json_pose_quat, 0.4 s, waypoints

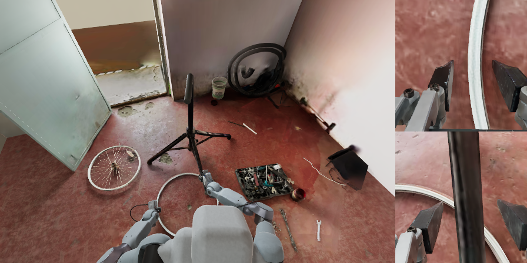R 610 28 139, 69 24 -68, 34 -94 0, 59. L 350 402 15, 43 10 -90, 20 -98 -1, 40. Camera -42 62 1533, 63 1 -78, 3 -100 1
{"right": {"position": [0.610, 0.028, 0.139], "rotation": [0.067, -0.902, -0.157, -0.396], "gripper": 0.059}, "left": {"position": [0.350, 0.402, 0.015], "rotation": [0.026, -0.969, -0.099, -0.227], "gripper": 0.040}}

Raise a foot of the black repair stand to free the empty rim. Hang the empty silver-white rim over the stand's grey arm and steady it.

{"right": {"position": [0.617, 0.031, 0.133], "rotation": [0.066, -0.902, -0.159, -0.397], "gripper": 0.058}, "left": {"position": [0.351, 0.400, 0.015], "rotation": [0.025, -0.969, -0.098, -0.227]}}
